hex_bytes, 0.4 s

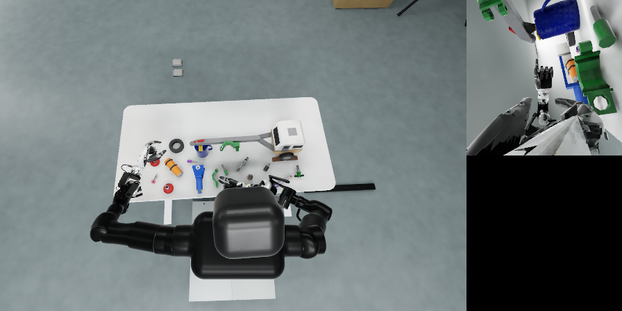R -52 1120 290, -86 -11 50, -23 96 -18, 29, tips -17 118 199, -17 165 214, -29 117 165, -49 121 160, -70 124 156. L -338 1045 434, 85 4 52, -52 7 85, 47, tips 19 96 206, 20 173 209, 30 114 157, 51 119 153, 72 125 149. Camera 1207, 1 94 35, 100 -1 0

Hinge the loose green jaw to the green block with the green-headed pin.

88E7FC80580AA5EAB9B928008008008008008008008008008008008008008008008008008008008008008D3800800800800800800800800800800800800800800800
